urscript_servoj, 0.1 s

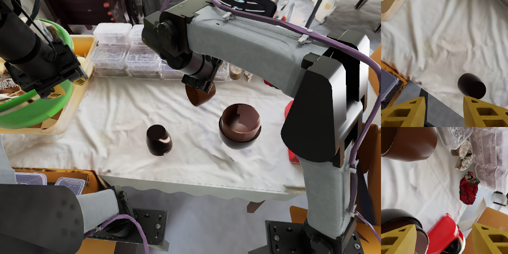R joints 51 119 115 -77 42 -11, 357 27 200, 59 -35 -73, 62 -38 68, 45. L joints 26 69 88 -86 3 -14, 209 321 286, 37 12 -92, 61 -78 14, 29. Camera -75 31 570, 57 9 -82, 10 -99 -4
servoj([0.8820, 2.0833, 2.0057, -1.3486, 0.7377, -0.1986]) # right
rq_move(131) # right
servoj([0.4497, 1.2016, 1.5357, -1.5082, 0.0523, -0.2507]) # left
rq_move(175) # left

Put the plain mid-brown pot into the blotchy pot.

servoj([0.9281, 2.2408, 2.1528, -1.4054, 0.8423, -0.3180]) # right
rq_move(130) # right
servoj([0.5805, 1.2242, 1.5795, -1.4188, 0.0058, -0.0845]) # left
rq_move(171) # left
